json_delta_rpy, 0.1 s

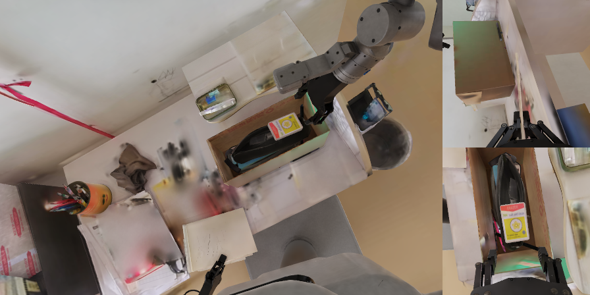R 366 -159 227, 0 50 -87, 100 -2 -1, 61. L 108 180 46, 68 -68 -26, -22 14 -97, 4. Camera 156 -52 883, 29 15 -95, -32 -92 -24

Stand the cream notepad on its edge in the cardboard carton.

{"right": {"position": {"x": 1.1, "y": -14.1, "z": 0.6}, "rotation": {"roll": -0.2, "pitch": -0.1, "yaw": -1.6}, "grip": 0.85}, "left": {"position": {"x": 4.1, "y": -5.0, "z": 7.7}, "rotation": {"roll": -0.8, "pitch": 2.9, "yaw": -0.2}, "grip": 0.00}}
